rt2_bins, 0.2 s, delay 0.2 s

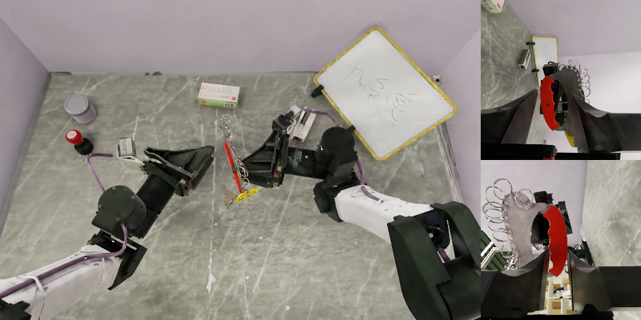R 381 -2 167, 17 99 -2, -5 -2 -100, 27. L 402 70 189, 88 -48 -1, -5 -12 99, 52. Camera 147 -9 746, 40 1 -92, 1 -100 -1

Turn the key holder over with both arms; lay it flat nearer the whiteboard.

0 128 128 128 128 129 128 255 128 126 127 128 129 128 110
